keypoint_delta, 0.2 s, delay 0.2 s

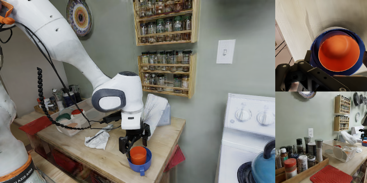R -40 453 479, 0 100 0, 76 -1 65, 87. Camera 518, -3 35 94, 100 8 0

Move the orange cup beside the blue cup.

R503513501528499522468501471
